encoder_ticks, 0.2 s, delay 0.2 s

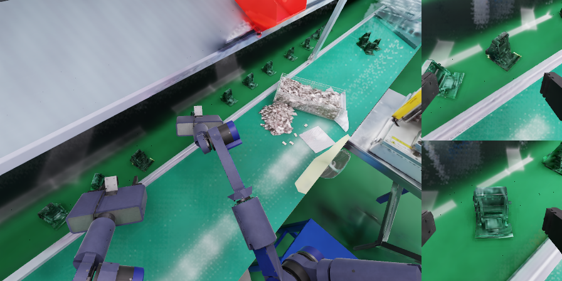R joints -54 116 77 -83 -41 50 23, 731 -67 96, 82 -3 -57, -4 -100 -1, 73. L joints 83 122 -52 -109 60 59 -25, 476 174 135, 82 4 -56, 5 -100 0, 72. Base. Head -8 55. Camera 219 -11 678, 56 -13 -82, -14 -99 6
1437,3373,2921,1102,1584,2620,2305,73,2996,3440,1457,810,2730,2721,1761,72,0,0,2048,1957,2673

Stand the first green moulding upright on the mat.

1493,3344,2940,1204,1606,2572,2342,73,2996,3440,1457,811,2730,2721,1761,72,0,0,2048,1957,2671
